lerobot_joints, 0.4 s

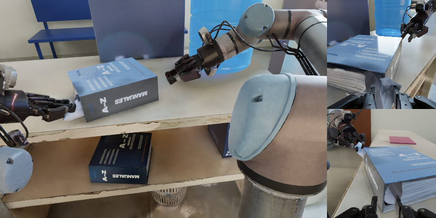R joints 73 -77 73 -54 -31 52, 579 -108 447, -2 89 -45, 100 3 3, 32. L joints 76 -112 126 -164 -120 -162, 459 192 445, 60 -66 -45, -74 -67 -2, 31. Camera -89 -10 774, 83 -9 -55, -12 -99 -3
{"right_j1.pos": 72.6, "right_j2.pos": -77.0, "right_j3.pos": 73.2, "right_j4.pos": -53.5, "right_j5.pos": -31.5, "right_j6.pos": 52.1, "right_grip.pos": 36, "left_j1.pos": 76.3, "left_j2.pos": -111.8, "left_j3.pos": 125.8, "left_j4.pos": -163.6, "left_j5.pos": -120.2, "left_j6.pos": -161.7, "left_grip.pos": 35}

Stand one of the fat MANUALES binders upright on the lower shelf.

{"right_j1.pos": 76.8, "right_j2.pos": -78.1, "right_j3.pos": 78.7, "right_j4.pos": -63.2, "right_j5.pos": -30.4, "right_j6.pos": 60.0, "right_grip.pos": 36, "left_j1.pos": 72.4, "left_j2.pos": -107.0, "left_j3.pos": 125.8, "left_j4.pos": -168.5, "left_j5.pos": -117.3, "left_j6.pos": -164.9, "left_grip.pos": 35}
